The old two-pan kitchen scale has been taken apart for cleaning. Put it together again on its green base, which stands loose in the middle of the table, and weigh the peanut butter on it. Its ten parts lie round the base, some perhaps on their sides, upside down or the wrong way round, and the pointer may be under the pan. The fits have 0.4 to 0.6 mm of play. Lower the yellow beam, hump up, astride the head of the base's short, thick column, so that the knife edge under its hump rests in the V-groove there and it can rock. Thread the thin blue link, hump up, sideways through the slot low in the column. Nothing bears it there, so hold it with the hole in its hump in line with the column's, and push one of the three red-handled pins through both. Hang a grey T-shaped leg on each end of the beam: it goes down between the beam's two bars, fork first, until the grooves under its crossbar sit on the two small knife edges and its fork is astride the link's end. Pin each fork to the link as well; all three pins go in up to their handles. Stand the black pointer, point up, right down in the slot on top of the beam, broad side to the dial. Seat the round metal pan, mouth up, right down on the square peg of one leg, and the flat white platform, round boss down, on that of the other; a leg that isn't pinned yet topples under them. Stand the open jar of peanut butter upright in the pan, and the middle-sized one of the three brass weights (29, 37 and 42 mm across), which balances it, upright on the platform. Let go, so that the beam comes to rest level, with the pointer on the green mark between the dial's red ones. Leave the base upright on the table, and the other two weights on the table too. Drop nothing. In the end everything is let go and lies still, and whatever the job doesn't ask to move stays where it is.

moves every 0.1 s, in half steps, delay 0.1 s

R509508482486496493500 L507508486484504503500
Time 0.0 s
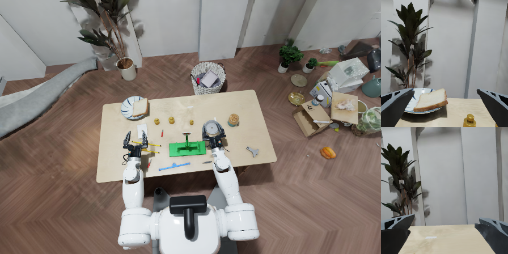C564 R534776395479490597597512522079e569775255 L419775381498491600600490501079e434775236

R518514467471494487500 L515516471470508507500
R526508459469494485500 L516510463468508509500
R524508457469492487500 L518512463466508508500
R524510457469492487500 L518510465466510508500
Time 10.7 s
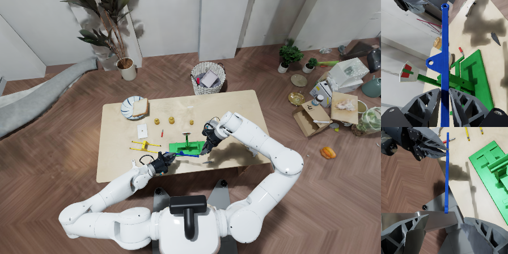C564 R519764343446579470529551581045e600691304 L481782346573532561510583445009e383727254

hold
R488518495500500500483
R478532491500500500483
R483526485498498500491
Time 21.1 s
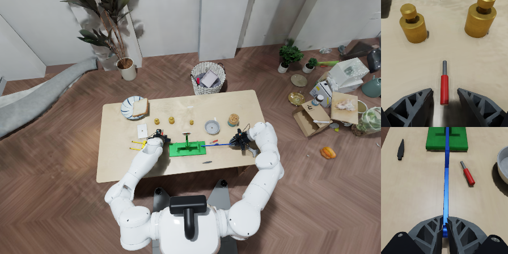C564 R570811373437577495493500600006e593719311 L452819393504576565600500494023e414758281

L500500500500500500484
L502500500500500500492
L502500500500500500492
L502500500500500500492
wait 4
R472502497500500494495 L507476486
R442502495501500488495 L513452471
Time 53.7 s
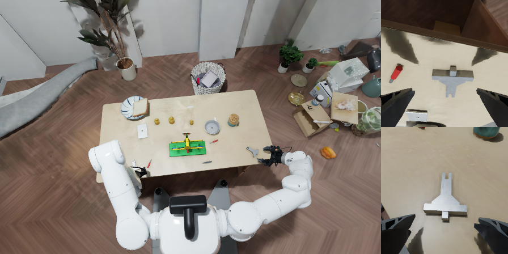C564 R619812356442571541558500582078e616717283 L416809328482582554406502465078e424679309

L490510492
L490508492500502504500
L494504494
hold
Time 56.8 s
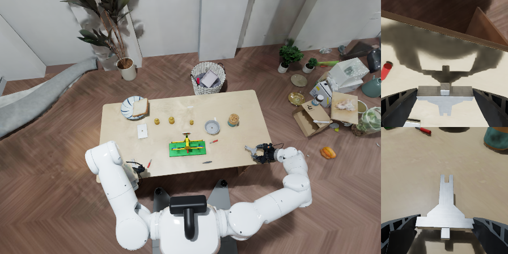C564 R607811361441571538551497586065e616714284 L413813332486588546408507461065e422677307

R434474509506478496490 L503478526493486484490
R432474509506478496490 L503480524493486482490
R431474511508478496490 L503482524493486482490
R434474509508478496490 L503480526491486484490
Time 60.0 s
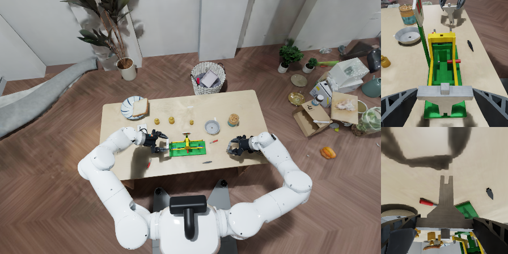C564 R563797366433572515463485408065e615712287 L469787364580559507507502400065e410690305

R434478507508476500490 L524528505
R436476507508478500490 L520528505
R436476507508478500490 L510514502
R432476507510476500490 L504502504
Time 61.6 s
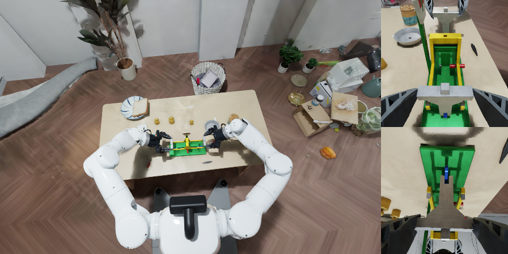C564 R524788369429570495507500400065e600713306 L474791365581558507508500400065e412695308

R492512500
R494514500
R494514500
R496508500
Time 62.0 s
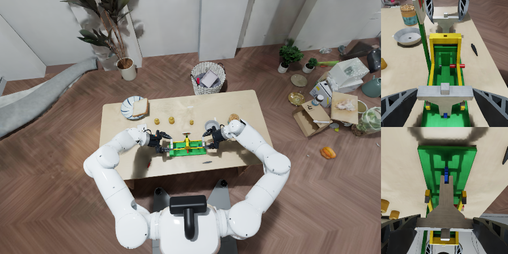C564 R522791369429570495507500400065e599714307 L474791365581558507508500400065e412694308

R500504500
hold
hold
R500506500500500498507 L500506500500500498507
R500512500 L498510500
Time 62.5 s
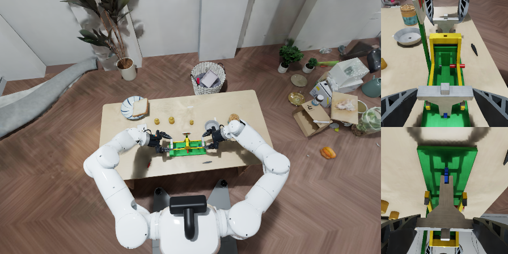C564 R522791369429570495507500400065e599714307 L474791366581558507508501400065e412695308

R500514500500500496500 L498514496
R500514500 L498512496
R500514500 L498514496
R502516500 L498516498
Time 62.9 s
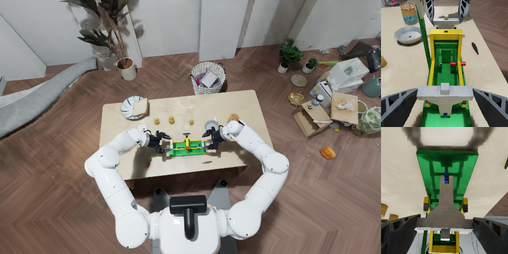C564 R522794369430571495507500400065e598715308 L473794365582557507508500400065e412697308

R502516500 L500516498
R500516500 L502516498
R500510500 L500510498
R500506500 L500504498
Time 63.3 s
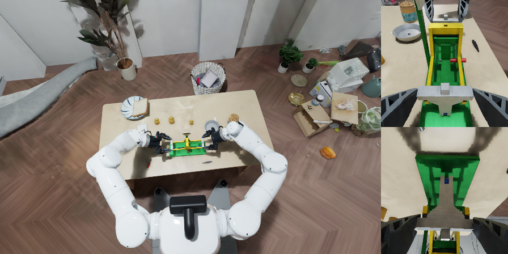C564 R522796369430571495507500400065e597716308 L473796365582557507508500400065e413699309

hold
hold
hold
hold
R500500500502500500514 L500502498500500500514
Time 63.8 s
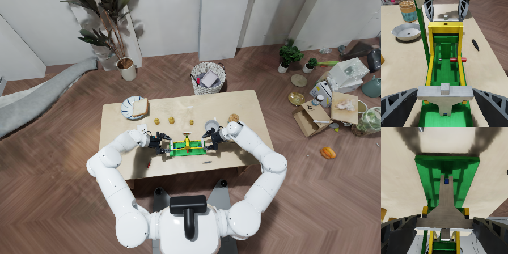C564 R522797369430571495507500400065e597716308 L473796365582557507508500400065e413699309

R500500500500500500514 L500502500500500500514
R502500498500500500509 L498502500500500500509
hold
hold
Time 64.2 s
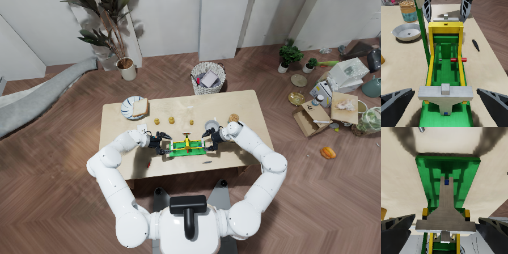C564 R522797369430571495507501400078e597716308 L473797365582557507508501400078e413699309

hold
hold
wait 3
R520484499500500498500 L474486493498496500500
R540468498 L447474488498490502500
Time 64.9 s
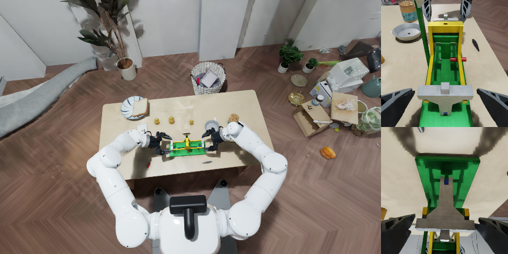C564 R522796369430572495507501400078e598716308 L472796365582557507509500400078e412698308

R555490488495502488495 L445488481496480506495
R557518477491504478495 L461506474496472508495
R535520478495502484494 L479510475496480504494
R535520478495502484494 L479510473494480504494e469486469
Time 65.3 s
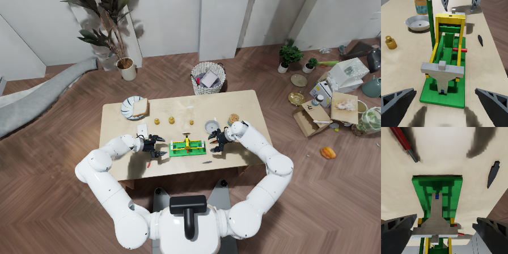C564 R532796366438578494506496400073e602713305 L463795361578560517523499403073e405692302

R545532470491504478494 L471514475494472508494e466484462
R535524478493502484494 L481508477496478504494
R512508491476532491494 L481508475496478504494
R502500498458566492494 L469516471494470508494
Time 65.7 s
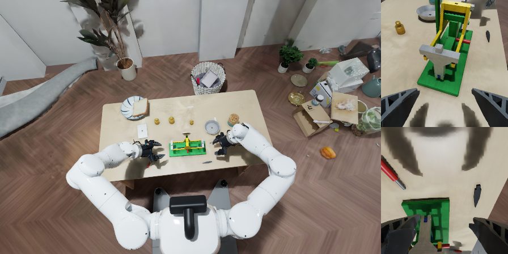C564 R540801362447584491498488401065e604712303 L458798357572564528539497408064e400689296

R498498500454574492494 L464520460492466508494
R498500498454574492494 L466518462492466506494
R496498498454574494494 L466518462492466508494
R498500498454574494494 L466518462492466508494
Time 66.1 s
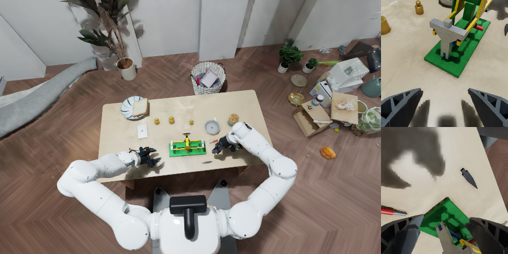C564 R540801362448585492446460426056e604713302 L451802351559569541560495420056e395687289

R498500498454574494494 L468518460492466506494e476500461
R498500496452574494494 L466518462492466508494e476504461
R500500494448578492494 L468518462492466508494
R502500494442586489495e487454519 L468516464494466508500
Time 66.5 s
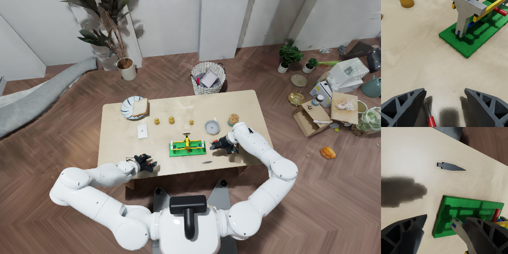C564 R539801362447584493419447475048e605714301 L443806344543575550579496438047e391686282

R500500492434598489500e483450523 L468518462494466508500
R507500488427606487500e483452521 L468520460492466508500
R509500484419614484500e485462517 L468520460492466506500
R509500480415618486500e487472513 L468520460492466506500
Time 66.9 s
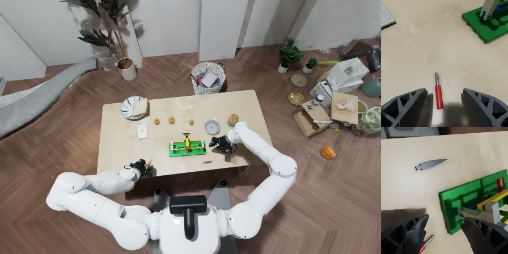C564 R539801364446584496418449527044e604709303 L435809337525579556592499461045e388687278

R507498476412618488500e489482512 L483512475496480504500
R505498476416614488500 L498504490
R512508509447572486500
R522518545483520485500
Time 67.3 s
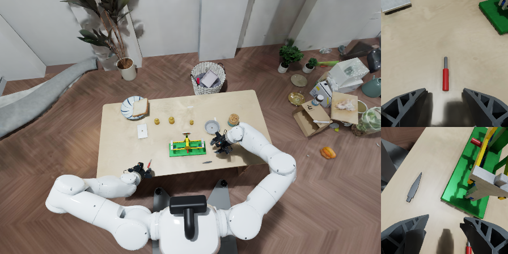C564 R540802363449586492459484590044e601707306 L432811333517581556596500472045e387689276

R518518545497504488500
R518518543497502488500
R520520547497502488500
R518520547499502488500
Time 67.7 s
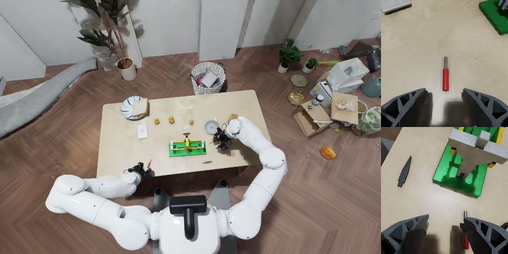C564 R545805371457590489462493592044e593709312 L432811333517581556596500472045e387689276

R509512524498502494500
R505510520498502496500
R509510522498502494500
R505510524
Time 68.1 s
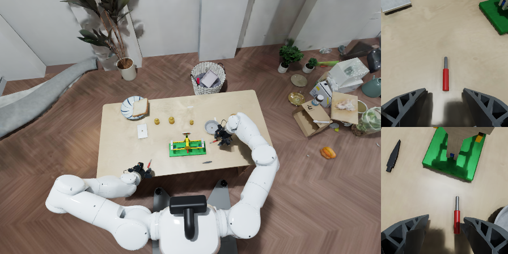C564 R548808377462592488463497593044e587711316 L432811333517581556596500472045e387689276

R503508518498500496500
R505506514
R501504514500500498500
R503506514500502496500
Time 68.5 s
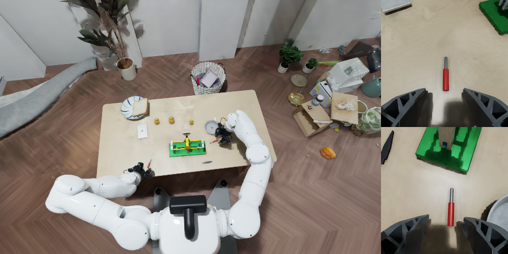C564 R550809381465593487463499593044e581714319 L432811333517581556596500472045e387689276

R501506514
R501506512500500498500
R500504506
R496500502
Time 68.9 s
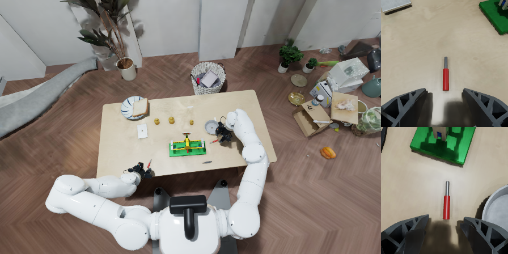C564 R551810383467594488464500593044e578716320 L432811333517581556596500472045e387689276

hold
hold
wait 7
R494516500500502500486 L504512508500500500485
R490526498500502500486 L505524514498500500485
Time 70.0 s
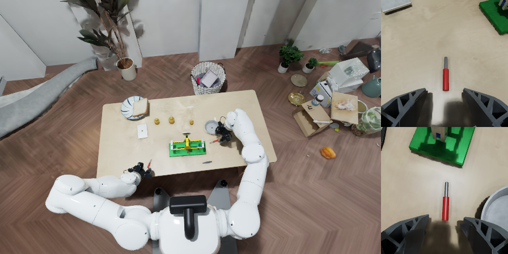C564 R550811383467594488464499593041e577716320 L432812333517581556596500472041e387690277

R490530496498500500492 L505526514498500500493
R494524498 L505520512
R498514498 L504510508
R498510498 L504508508
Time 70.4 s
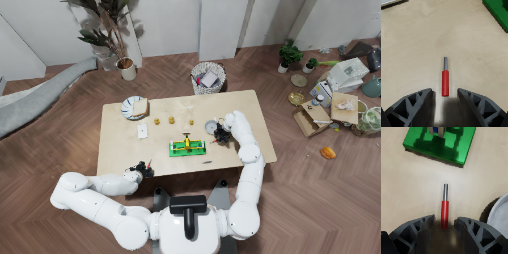C564 R548815383467594487464500593030e575720320 L433816335516582556596500472030e388693280

R496512500 L504510508
R494516498 L504512510
R496516498 L504512510
R496514498 L504512510
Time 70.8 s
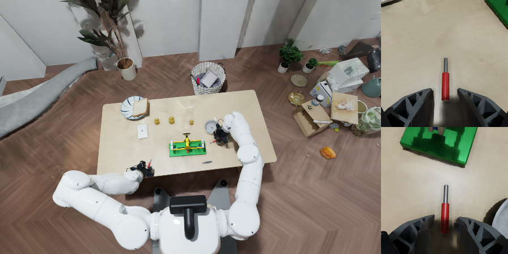C564 R548818382467594487464500593030e574721320 L433818337516582556596500472030e389695282

R498510500 L504508506
R500504500500500500470 L504504504502502500470
R500502500500500500470 L502500502502502500470
R500502500500500500484 L500500502500500500484
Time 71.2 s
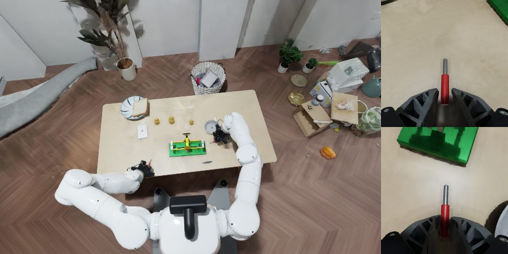C564 R547819382467594487464500593012e573722320 L434819337517581556596500472013e389696283

R500500500500500500492 L500500502500500500492
R500500498500500500492 L500500502500502500492
R500500498500500500492 L502500502500502500492
hold
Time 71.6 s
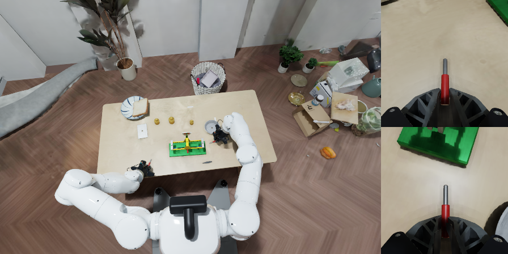C564 R547819382467593487464500593009e573722320 L434819338517581556596500472009e389696283

hold
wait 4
R496476490500508500492 L516474503500496500492
R493452482498518502492 L532448505502492500492
R491458476498520504492 L558458511504488498492
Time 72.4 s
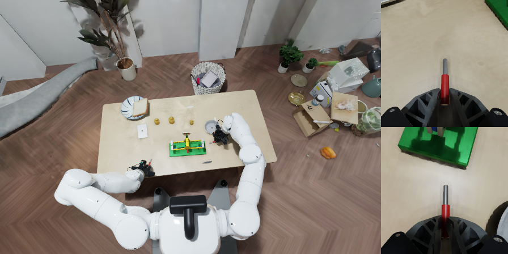C564 R547817381467594488469501595009e577719319 L435817338515582556596500474009e390695284

R487482473498522506492 L569482513504484498492
R484494465498524506492 L580494512504484496492
R491494480498514504492 L554498504502492496492e517528531
R489494479498512504492 L554498504502492498491
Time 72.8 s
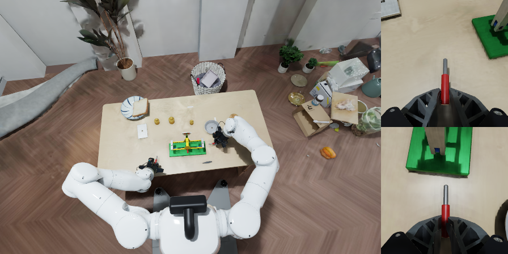C564 R545813375463593493485502599009e588713315 L447812341509580560599500485009e394698291

R485496475498522504492 L560498509504484500491
R486496465496524506492 L582496510504484498491
R489494479498514504492 L552498504500492498491
R491496482498514504492 L552498508502492496491e529530527
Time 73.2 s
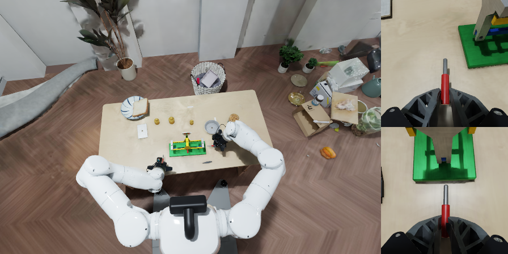C564 R544813370461592496499503600009e594711311 L459812342502579562600501495009e402704301

R485496475498522504492 L559498513504484498491e546542538
R487496467498524504492 L580496512504484498491
R489494479498514504492 L550498508502490498491
R487494475498520506492 L529504521502494498491
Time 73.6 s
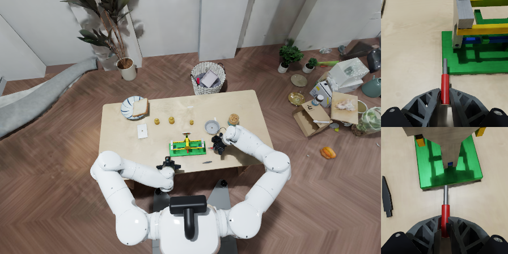C564 R542813365459591501514505599009e600711306 L471811345497577564600500505009e412711308

R481496467498534506492 L518510539502492500491
R480498455494536506492 L515506529
R478498457494536508492e534520458 L506502510
R478496465496538508492e530524459
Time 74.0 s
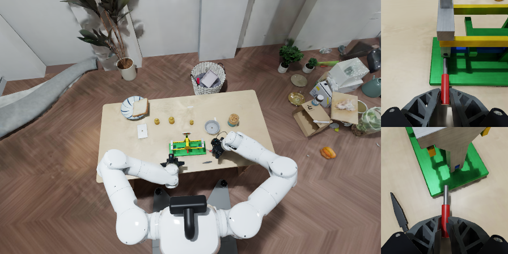C564 R539812360458590509536507593009e606712301 L474813349495577564600500508009e415713310

R478498465494538508492
R477498467494536508492
R479500471496536506492
R479500475496536506492
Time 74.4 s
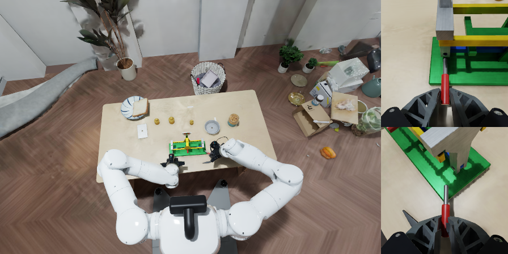C564 R535812354458589519561512578009e610715294 L474813349495577564600500508009e416713311

R477498479494536508492
R477498485494536508492
R477498487496536506492
R476498489496538506492
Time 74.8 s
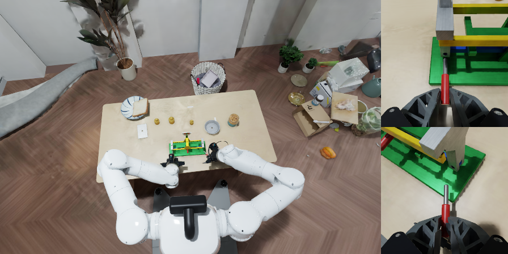C564 R531811351462588529582517555009e612718291 L474813349495577564600500508009e416713311

R476498491496538506492
R474498493496536506492
R472498493494536508492e492526504
R474498495494536508492e490530504
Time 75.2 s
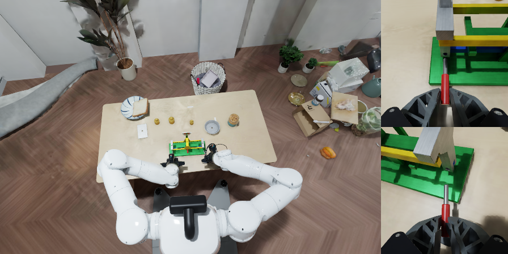C564 R528811351468588536592521532009e611721292 L474813349495577564600500508009e416713311

R474500495496536508492
R478502501498524506492
R484504505498510502492
R493504514498506502492
